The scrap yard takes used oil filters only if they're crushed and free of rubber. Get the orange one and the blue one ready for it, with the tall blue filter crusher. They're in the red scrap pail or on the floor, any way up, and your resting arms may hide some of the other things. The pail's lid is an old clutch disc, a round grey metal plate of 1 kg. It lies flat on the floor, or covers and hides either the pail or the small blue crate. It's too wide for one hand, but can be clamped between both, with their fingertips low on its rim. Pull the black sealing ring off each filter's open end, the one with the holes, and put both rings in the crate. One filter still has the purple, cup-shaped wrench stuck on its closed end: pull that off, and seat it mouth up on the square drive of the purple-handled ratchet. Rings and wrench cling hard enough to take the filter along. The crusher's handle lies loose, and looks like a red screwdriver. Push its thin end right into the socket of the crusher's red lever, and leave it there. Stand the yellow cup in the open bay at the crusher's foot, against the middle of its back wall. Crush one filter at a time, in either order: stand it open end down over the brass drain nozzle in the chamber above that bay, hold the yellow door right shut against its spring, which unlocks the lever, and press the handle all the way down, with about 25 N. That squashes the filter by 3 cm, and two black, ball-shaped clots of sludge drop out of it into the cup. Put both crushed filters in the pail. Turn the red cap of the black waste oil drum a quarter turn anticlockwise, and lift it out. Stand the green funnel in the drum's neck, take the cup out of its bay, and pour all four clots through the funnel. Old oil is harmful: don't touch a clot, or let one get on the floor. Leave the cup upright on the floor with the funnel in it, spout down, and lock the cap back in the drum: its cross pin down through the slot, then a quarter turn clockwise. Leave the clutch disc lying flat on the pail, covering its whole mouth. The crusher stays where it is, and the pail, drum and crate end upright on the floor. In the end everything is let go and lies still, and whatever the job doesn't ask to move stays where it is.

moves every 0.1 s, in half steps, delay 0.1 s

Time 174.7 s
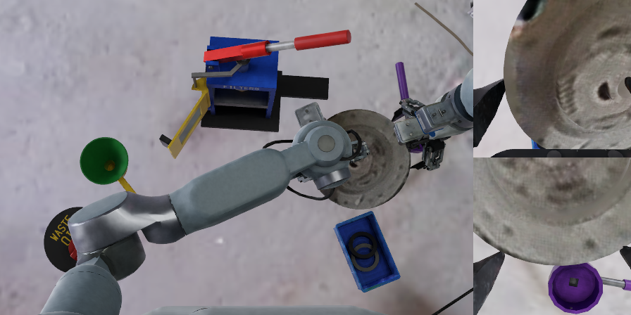C579 R584801317476597490467501594103e630694245 L551800306525596510590474534102e449725264

R499510506499498508500e498496514 L498486496505504491500
R507502511e502488514 L489488495504502496500
R519498512 L483492490
R517496508 L487498491e477490511
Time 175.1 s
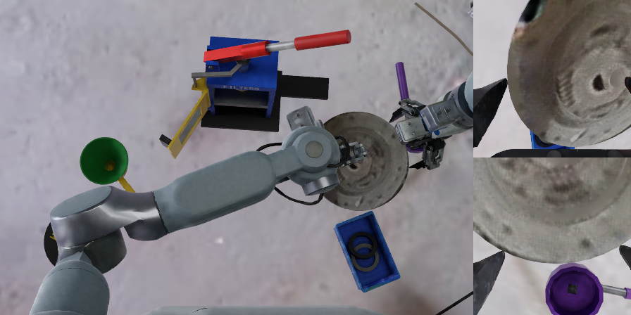C579 R584802318472595489466500594102e629693247 L549798306528595512589469533102e444723266

R509496505 L495502494e487490513
hold
hold
hold
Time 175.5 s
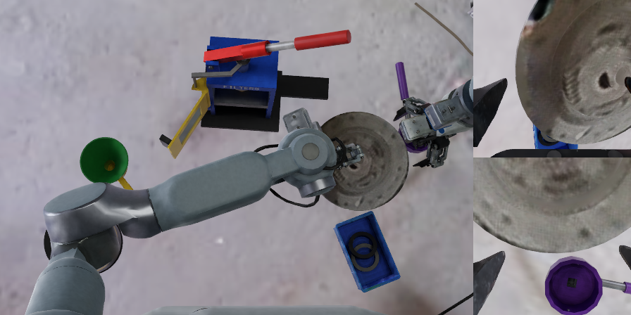C579 R586802319472595490466500594102e630693247 L549798306528595512589470533102e442722267

hold
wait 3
R504486502 L496484498
R506474501 L494470497
R515448508 L475446493
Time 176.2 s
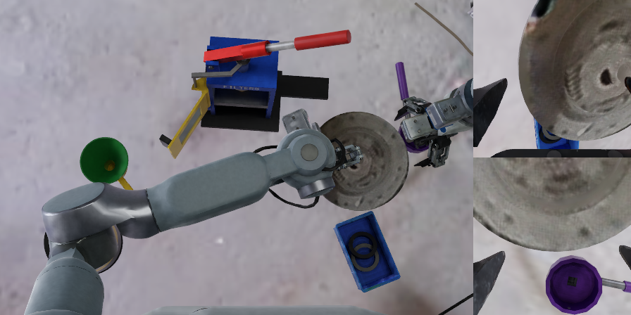C579 R586800318472595489466501594102e630692247 L548796305528595511590470533102e440722268

R521428512 L454430485e438470523
R534428520 L431440478e413464516
R541440524 L417456475
R532460517e513468507 L434478471
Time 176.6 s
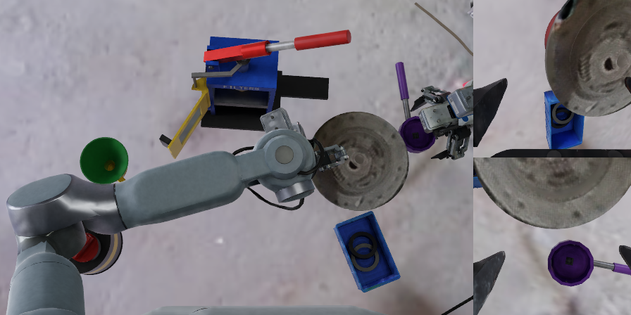C579 R593786321472595489466501594102e634686246 L533785301528595512589470533102e428717270

R524474513e511470509 L463484478
R513490505 L487492489e477484507
R504498504 L496498498e489486511
hold
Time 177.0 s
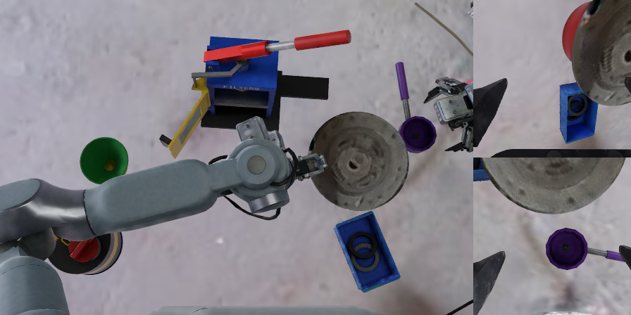C579 R596783322472595490466500594102e635682247 L529783298528595511589469533102e420714268

hold
hold
hold
hold
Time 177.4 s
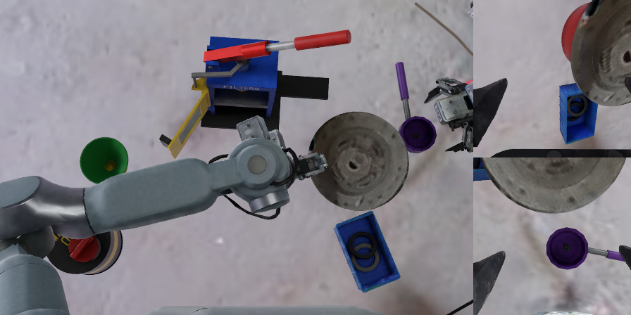C579 R596783322472596490466500594102e635682247 L529783298528595511589469533102e420714269

hold
hold
hold
hold
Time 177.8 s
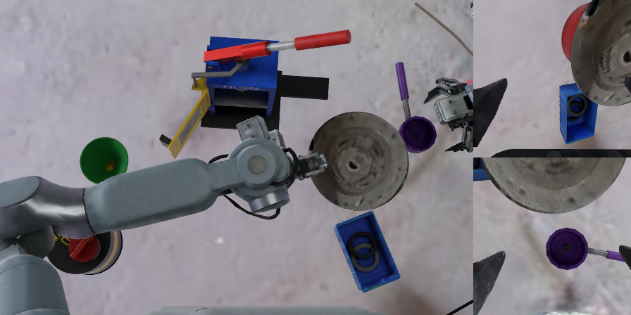C579 R596783322472595490466500594102e635682247 L529783298528595511589469533102e420714269

hold
hold
hold
hold
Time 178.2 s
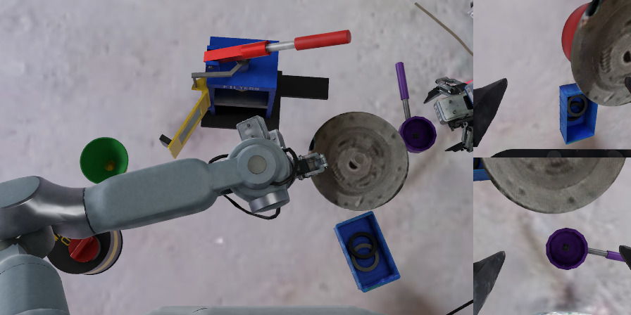C579 R596783323472595490466500594102e635682247 L529783298528595511589469533102e420714269

done
